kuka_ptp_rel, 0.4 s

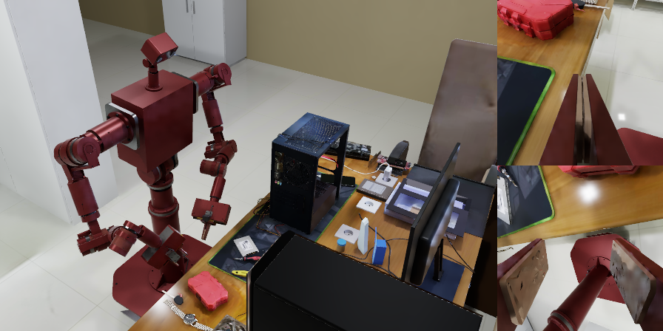R joints 122 -80 -67 -100 38 125 16, 383 -311 95, 15 51 -84, -25 -81 -54, 42. L joints 55 105 -23 -77 -25 47 5, 369 -151 67, 23 -78 -58, -96 -28 0, 0. Base. Camera 1229 -1136 1292, -45 69 -56, 83 55 0

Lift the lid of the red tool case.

R: GRIP(42.3)
SET_base({forward 17.7, left -7.6, turn_left 0.00})
